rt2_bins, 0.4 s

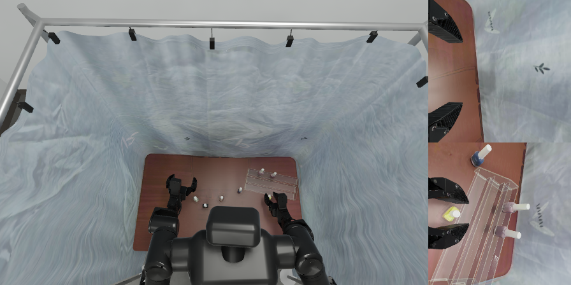R 283 -280 93, 71 9 -70, 14 -99 0, 38. L 377 213 226, 81 -15 -56, -18 -98 1, 105. Camera 28 54 1486, 40 -1 -92, -3 -100 0

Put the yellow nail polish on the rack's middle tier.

0 128 127 113 128 128 128 165 128 128 128 128 128 128 0
